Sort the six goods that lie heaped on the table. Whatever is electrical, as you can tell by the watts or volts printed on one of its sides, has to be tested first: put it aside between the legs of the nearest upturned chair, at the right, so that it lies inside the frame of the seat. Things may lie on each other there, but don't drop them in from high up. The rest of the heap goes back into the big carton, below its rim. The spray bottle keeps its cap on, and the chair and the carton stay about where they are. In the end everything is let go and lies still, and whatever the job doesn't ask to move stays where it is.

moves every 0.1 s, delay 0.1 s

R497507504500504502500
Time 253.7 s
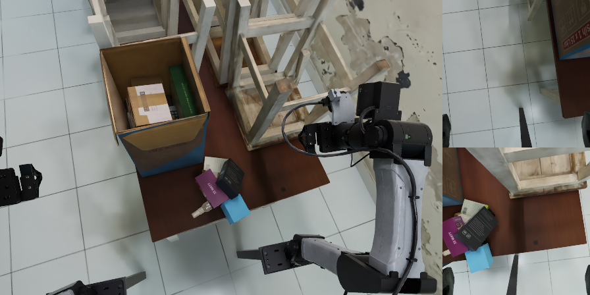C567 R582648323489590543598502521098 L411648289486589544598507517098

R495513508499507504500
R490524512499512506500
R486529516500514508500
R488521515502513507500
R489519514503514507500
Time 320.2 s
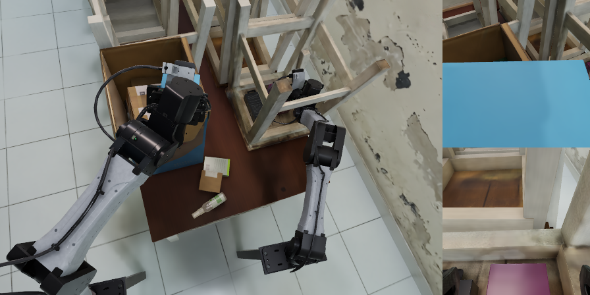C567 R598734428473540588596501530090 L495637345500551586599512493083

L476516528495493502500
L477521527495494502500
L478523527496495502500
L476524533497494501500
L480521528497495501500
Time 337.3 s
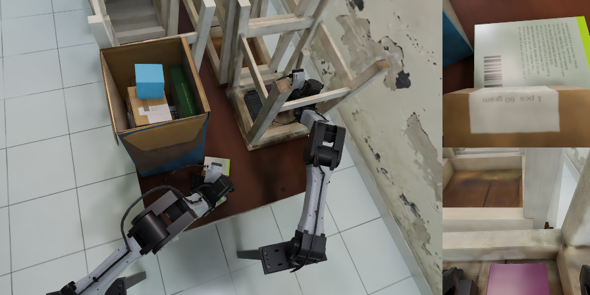C567 R598734428473540588596501530090 L524764325505574567598508483097

L503499505502499497500
L504497505502499497500
L504495506503499496500
L504496505502499497500
L503496505502499497500
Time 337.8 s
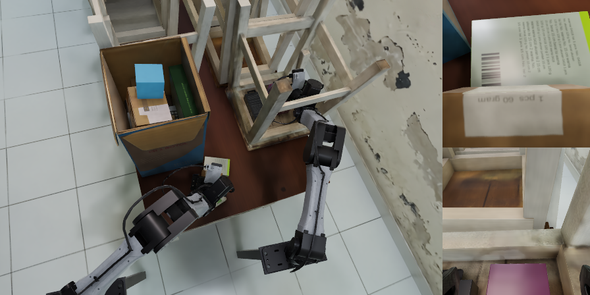C567 R598734428473540588596501530090 L524765326505575566598508483097

L503496505502499497500
L502497504502499497495
L502497503502499497495
L501498502501499498490
L499500501501499499490
L498501500500499500490
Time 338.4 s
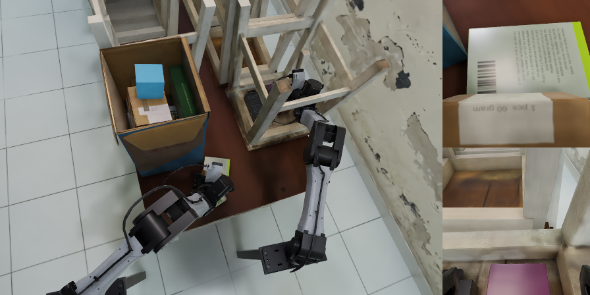C567 R598734428473540588596501530090 L525764327507573568599506484087

L498501500500500500490
L498501500500500500490
L498501499500500500490
L498501499500500501495
L498501499499500501490
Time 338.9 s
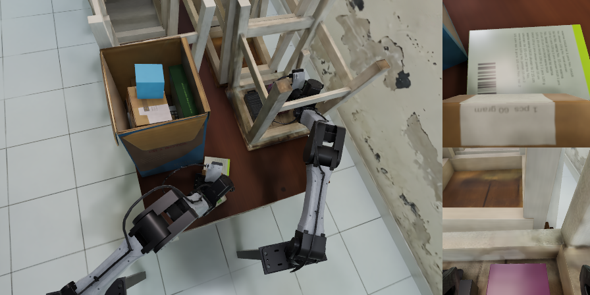C567 R598734428473540588596501530090 L525763327507573568599505484081

L498501498499500501495
L498501498499500501495
L497495499499500501495
L496488500499500501505
L494475502
L493463504
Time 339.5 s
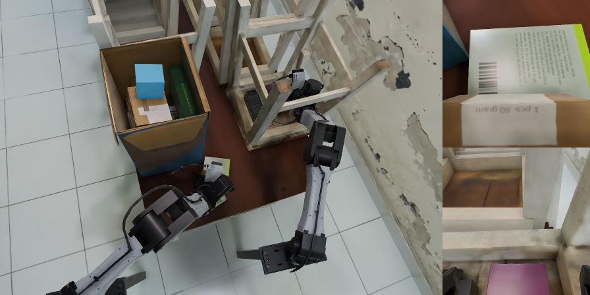C567 R598734428473540588596501530090 L525764327507573568599505484080

L494453506
L499445510
L505451510502501498500
L506464506
L503477501
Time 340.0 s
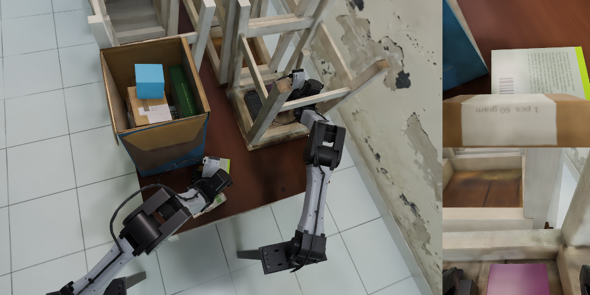C567 R598734428473540588596501530090 L522754329506573568599505487080

L501483499
L502482500
L502481501
L503481502
L504483503
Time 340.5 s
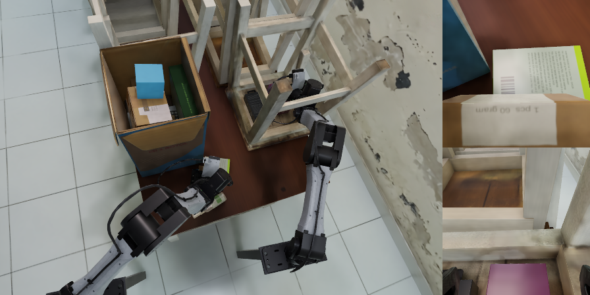C567 R598734428473540588596501530090 L522753328505574567599506486080

L503490502
hold
L499504498
L499504499
L500503499
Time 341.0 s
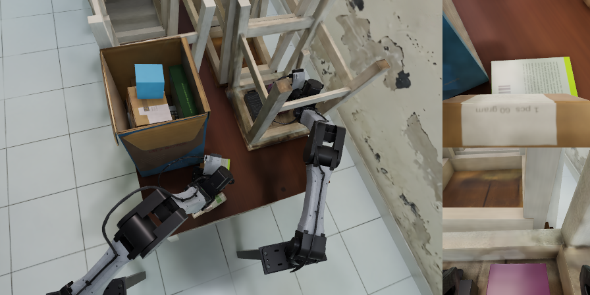C567 R598734428473540588596501530090 L523749329507573568599505485080

L500503499
L500503499
L500503499
L500503499
L500503499
L500502499
R499487499503501499500 L498496497
R498475498506502499500 L497490495500500501500
R499476492506503499500 L496480493
R499469492507503499500 L498468494501500501500
R500462494508503499500 L499456497
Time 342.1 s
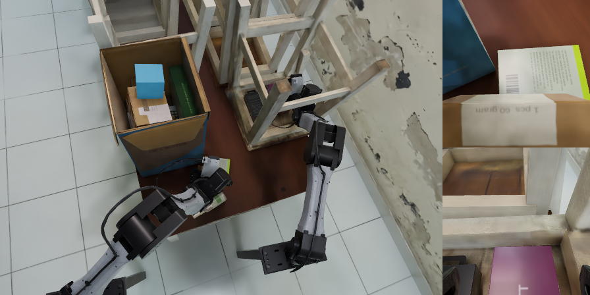C567 R598738424473542587596502529090 L520750327505575566599507485080

R500460494509503499500 L499451497503499500500
R501463492508503499500 L496451493
R501467490508503500500 L492452489501498503500
R501470494507502500500 L492464490501498504500
R503471495507502500500 L491463490501498504500
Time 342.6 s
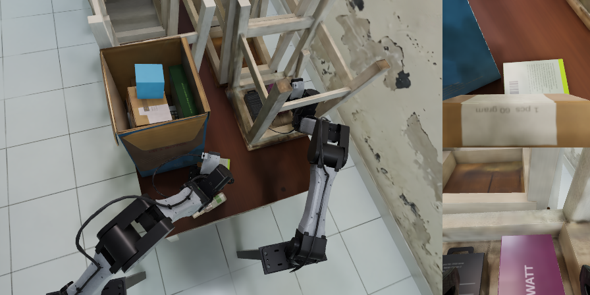C567 R597736418475540588596500527090 L519735325506574567599507484080

R504470495507502500500 L488461490501497504500
R504470492506502500500 L485455488501497505500
R504469496506502500500 L489461493502496503500
R505469496507502499500 L489459493503496503500
R506470493507503499500 L487460492502496504500
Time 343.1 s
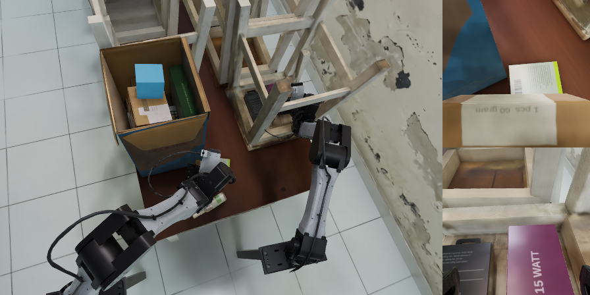C567 R596736413475540588596500527090 L517719322505575566598508484080

R508473489506503499500 L486455491502496504500
R509473493506503500500 L489459494503496503500
R511471493506503499500 L490455496504496502500
R512469490507503499500 L490452497504496502500
R512469486506502499500 L489445497504496501500
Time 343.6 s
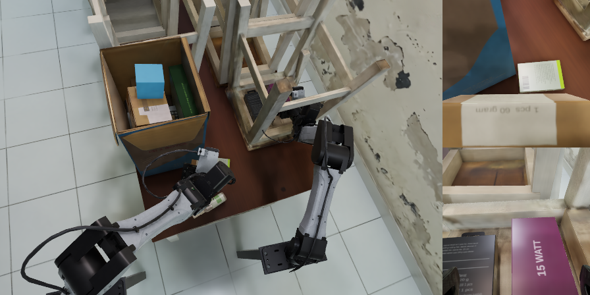C567 R597736407476539589596500526090 L513709318501576565598512484080

R511470491507502499500 L493448501505496500500
R511471489506501499500 L493445502506496499500
R509472484506501499500 L491445502505495500500
R508474478505500498500 L488443500504495501500
R506473485505499498500 L490449502505495501500
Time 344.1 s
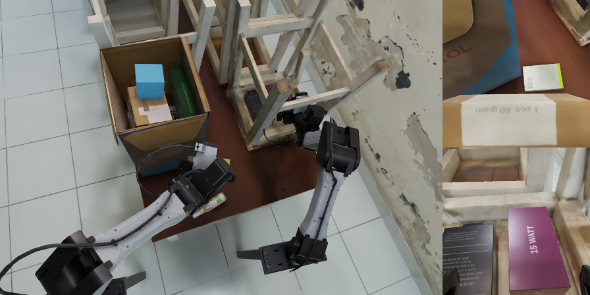C567 R599734400478539589597500524090 L511695316500576566598513485080

R505473484505498498500 L488448502505495500500
R504473480504497497500 L485447503505495501500
R504476473502496497500 L483443504505495501500
R504477481503496497500 L485449504505495500500
R501481479501495497500 L482448508506494500500
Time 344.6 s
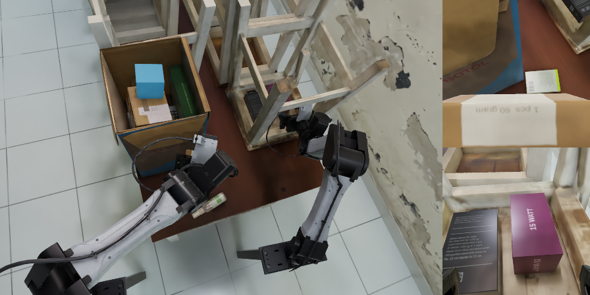C567 R601732390478542588597500524090 L510680316500575566598513486080

R498486473498493497500 L479448511506494500500
R495490465495492497500 L478444513506494500500
R497491473496493497500 L481452511506495500500
R493497470493492497500 L480454514506495500500
R487504463489490497500 L478456518506494500500
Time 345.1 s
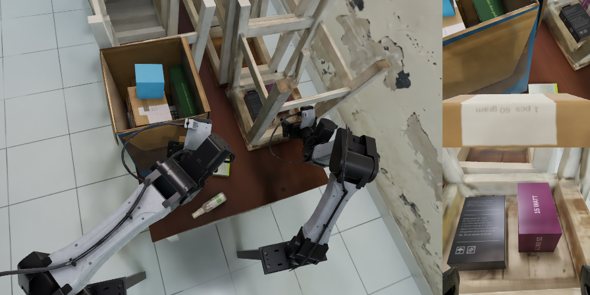C567 R601730381476546586596497529090 L506665320499573569599510490080

R485508459487489498500 L478456522506494499500
R482509457487489498500 L480464527506494499500
R480511457487489498500 L482478528504495500500
R477513453486488498500 L484488530502496501500
R480509463489490498500 L489495525501497502500
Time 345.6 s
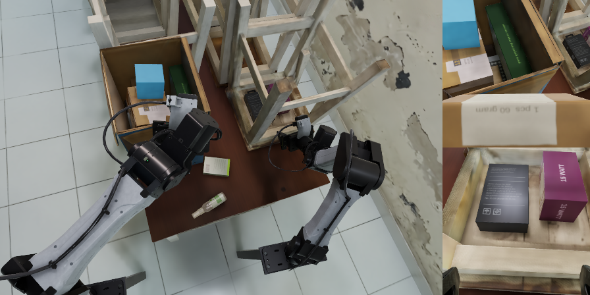C567 R597734367470558576592498538090 L498649328497567574600506498080

R478508463490490499500 L489495529501497500500
R475507461491490499500 L487494533501497499500
R470509455490489499500 L483491540502496497500
R474505465492490499500 L487495531501497498500
R474504466492491499500 L488500529500498499500
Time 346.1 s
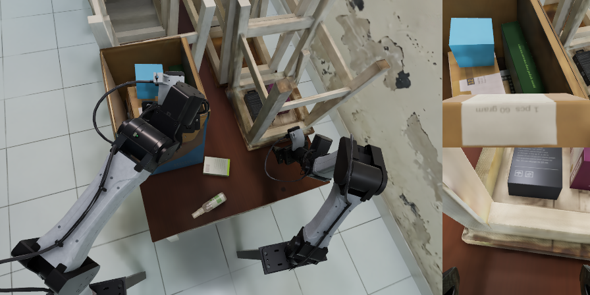C567 R591739355466566567589500545090 L491646339494566575600505504080

R474505464492491498500 L488504530499499499500
R470507457491491498500 L486505536499499498500
R468508455491491497500 L481512536498499498500
R469507455491491496500 L482518533496500498500
R472505459492492496500 L487520527496501499500
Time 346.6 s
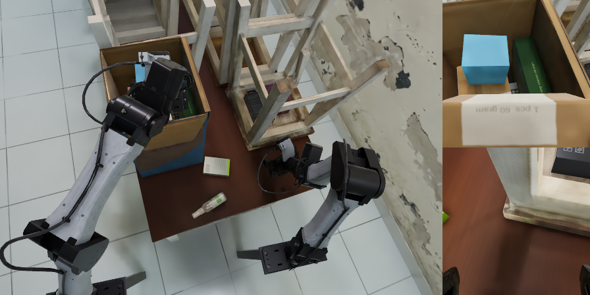C567 R580742341461573556583502555090 L482647352491566574600503509080

R472504462494492496500 L490524524495502499500
R471504462494492496500 L490531521494503499500
R470503463495492496500 L489533519493503499500
R469501467497492496500 L488537519492503499500
R469500470498492496500 L489543519492503500500
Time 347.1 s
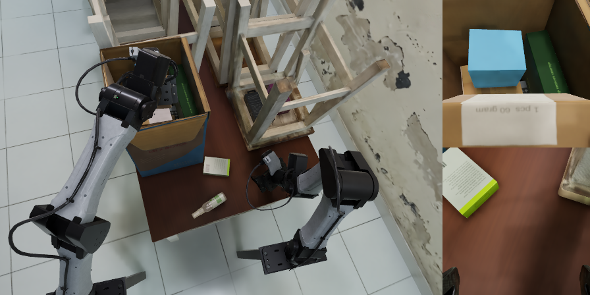C567 R568744327458579544575503566090 L475656359492572569600503509080

R469500472498492497500 L491546518491503500500
R467501474498491498495 L493545517493503500500
R466501477499490498495 L494545517494503500500
R471501481499492499500 L497539516496503500500
R471503485499490500500 L500539517497502500500
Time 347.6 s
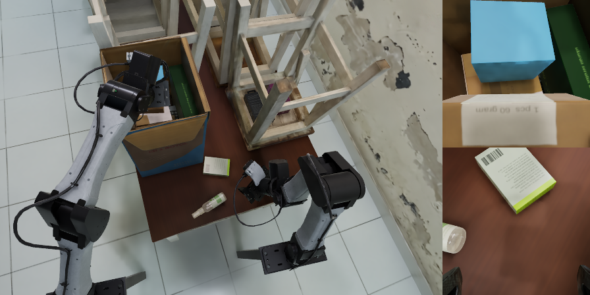C567 R553745317454581536563501578086 L470671363491579560600505507080

R471505487499489500500 L503541516498502501500
R467508494499485502512 L504544514497501501500
R466508502500483503512 L503546512496501501500
R468507515501481506506 L503539512
R469506519501478508500 L503533511498501501500
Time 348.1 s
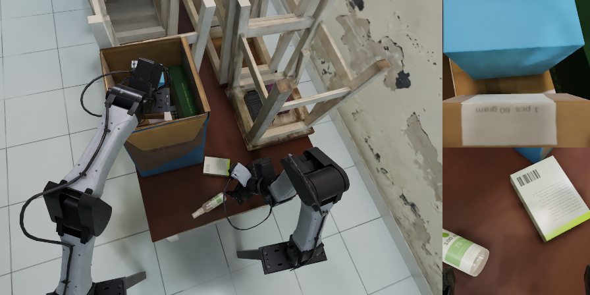C567 R540747318447579531549499587097 L470684364490583555600508506080

R471509520500476509500 L503523511
R475512517498476509500 L503516511
R487512503495482506500 L503511510
R489513499493483506500 L503508510
R488515497492483505500 L503508509
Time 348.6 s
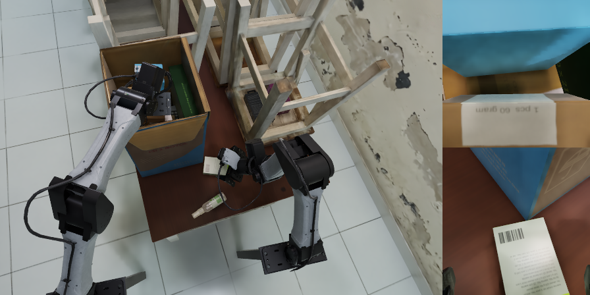C567 R529747333433570524528494596097 L470689365490584553599509505080

R491514495492487504500 L503508509
R493515494492488503500 L502508508
R495516491491489503500 L501505506
R496516492491491502500 L501500504
R498517490491493501500 L501496503
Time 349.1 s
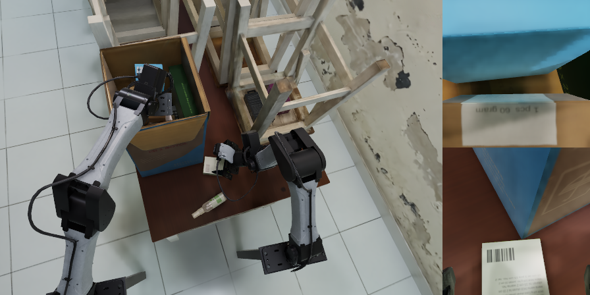C567 R524751339428567515515493599097 L470692366490584553599509505080

R499516488491494501500 L500495502
R499517489491494501500 L500495502
R500515487491495501500 L500496501
R501514486491496500500 L500496501
R501514485491497500500 L499499500
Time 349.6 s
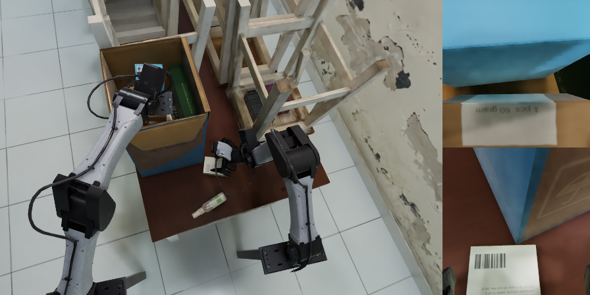C567 R523754342427567512510493599097 L471691367490583555600508505080

R501516485491497499500
R501517485491497499500 L499501499
R501516485491497499500 L499501498
R501513484491497499500 L500502498
R502510484491497500500 L500502498
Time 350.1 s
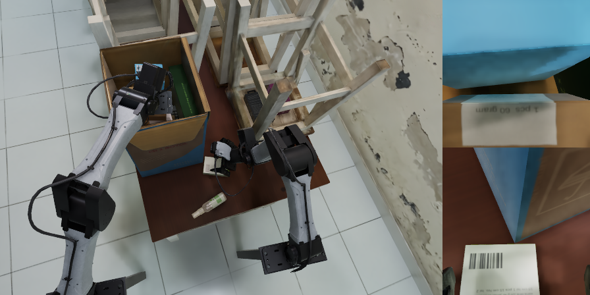C567 R522756342427568511509494599097 L470690367490583555600508505080

R502509483491498500500 L500501498
R502509483492498500500 L500502498
R502509483491498500500 L500501498
R501508484492498500500 L500501498
R501506488494498500500 L500502498
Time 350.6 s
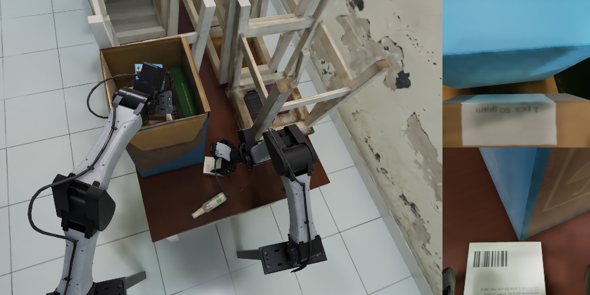C567 R522758341427568508508497600097 L470690367490583555600508505080

R500502493497499500500 L500501498
R500500498 L499501499
R499499500 L500501498
L499501499
L500501499
L499501499
L499501499
R499504505501500500500 L500501499499500500518
